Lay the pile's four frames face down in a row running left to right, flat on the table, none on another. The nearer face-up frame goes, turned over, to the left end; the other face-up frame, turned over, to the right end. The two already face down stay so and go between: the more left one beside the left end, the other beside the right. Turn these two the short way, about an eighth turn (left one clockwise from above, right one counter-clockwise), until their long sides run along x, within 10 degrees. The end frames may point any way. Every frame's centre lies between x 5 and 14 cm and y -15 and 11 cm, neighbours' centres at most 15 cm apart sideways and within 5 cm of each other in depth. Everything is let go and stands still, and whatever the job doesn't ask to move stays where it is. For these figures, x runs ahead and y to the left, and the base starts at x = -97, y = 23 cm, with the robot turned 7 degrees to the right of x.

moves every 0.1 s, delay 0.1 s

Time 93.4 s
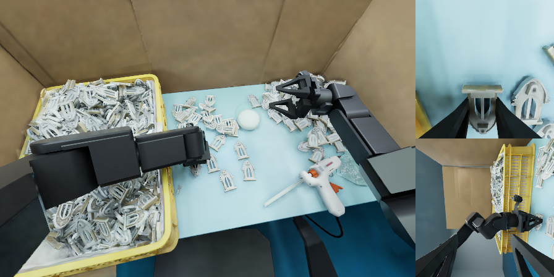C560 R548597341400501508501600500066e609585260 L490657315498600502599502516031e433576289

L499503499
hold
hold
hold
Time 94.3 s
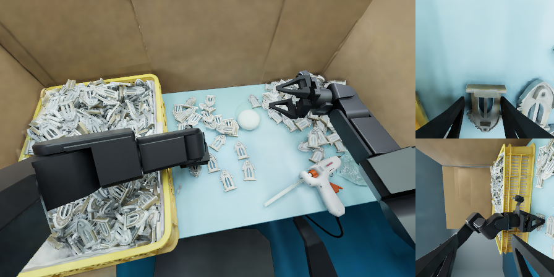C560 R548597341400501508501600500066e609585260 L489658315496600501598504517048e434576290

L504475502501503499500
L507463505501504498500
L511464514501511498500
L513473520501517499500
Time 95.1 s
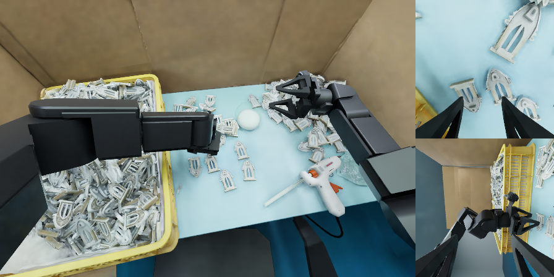C560 R548597341400501508501600500066e609585260 L500646321500600499598500480058e440561302

L512496525501518502516
L514496525501518501500
L512499524501517501500
L510501523501515502500
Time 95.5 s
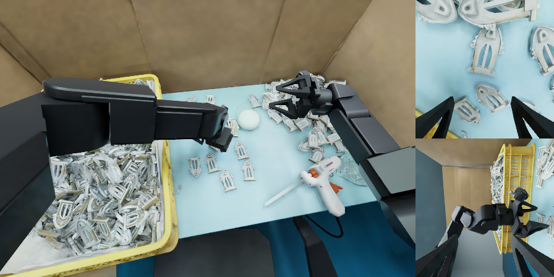C560 R548597341400501508501600500066e609585260 L508646328501600499588499453073e448556306

L505501519501510502500
L502503515502505502500
L499506511501502501500
L499507508500502501500
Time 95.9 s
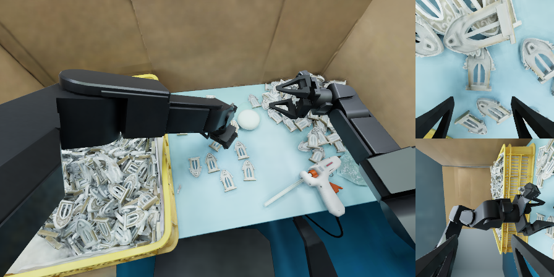C560 R548597341400501508501600500066e609585260 L510648333499600499582500443073e454555307

L500506506
L500507503500501501500
L500508501500502500500
L500508502
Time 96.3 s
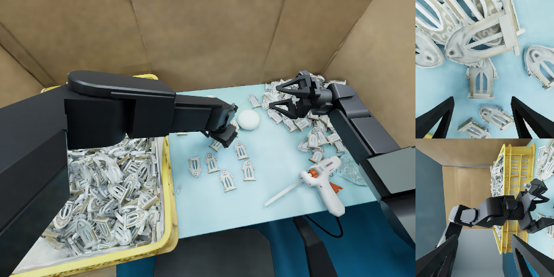C560 R548597341400501508501600500066e609585260 L511651334499600500581500441073e456556307

L499506502500501501500
L499503501
hold
hold
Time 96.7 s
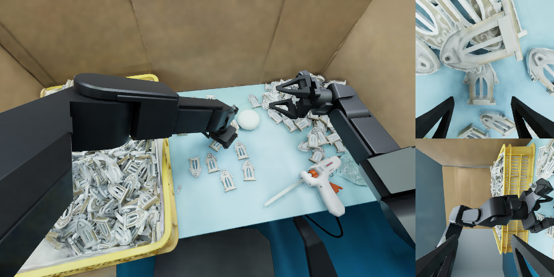C560 R548597341400501508501600500066e609585260 L511652335499600500580501440073e458557306

hold
L498504499
L496507498500500499500
L496509498
L496509498
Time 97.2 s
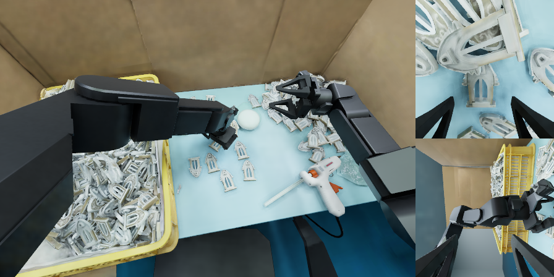C560 R548597341400501508501600500066e609585260 L511655334500600500579500439073e458558306

L495505501
L497504501
L499504501
L499507500
